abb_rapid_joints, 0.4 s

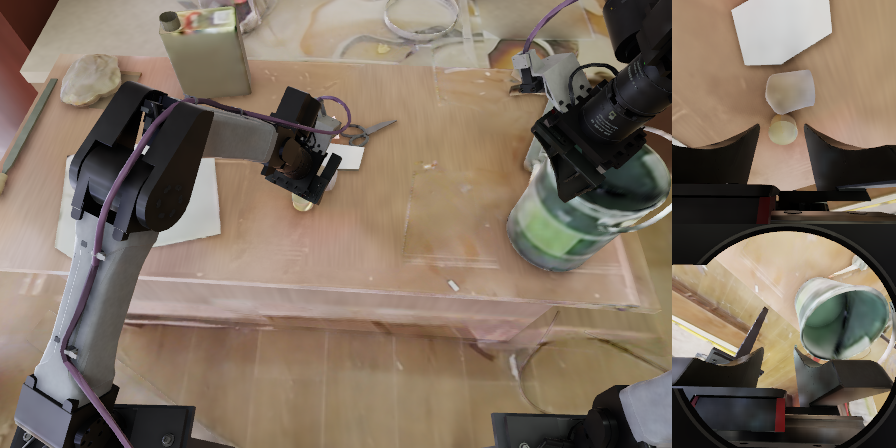R joints 2 96 86 -70 -8 -38, 312 -300 286, 15 13 -98, 65 -76 -1, 49. L joints -25 143 93 -13 2 4, 462 87 32, 39 -22 -89, -50 -87 -1, 70. Camera -28 3 759, 49 2 -87, 2 -100 -1
T_ROB_R: MoveAbsJ [1.8,96.2,85.5,-70.2,-7.6,-38.3], vmax, fine, tool0;
T_ROB_R: g_MoveTo 48.8;
T_ROB_L: MoveAbsJ [-25.3,143.2,93.2,-13.3,1.7,4.0], vmax, fine, tool0;
T_ROB_L: g_MoveTo 69.7;

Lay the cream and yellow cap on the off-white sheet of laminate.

T_ROB_R: g_MoveTo 49.8;
T_ROB_L: MoveAbsJ [-25.5,144.3,92.9,-12.8,1.8,3.8], vmax, fine, tool0;
T_ROB_L: g_MoveTo 59.0;
